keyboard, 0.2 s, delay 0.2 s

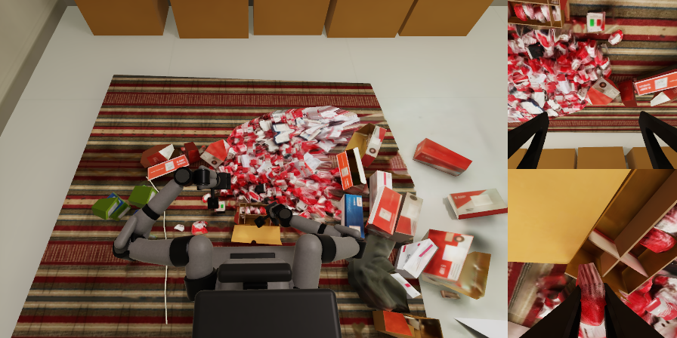R 120 1336 437, 6 100 4, -50 0 87, 20. L -154 1053 497, -3 95 32, -100 -2 -4, 89. Camera 1460, 1 88 47, 100 -1 0

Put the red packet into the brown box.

R> a21 f13 w5 e14 x20
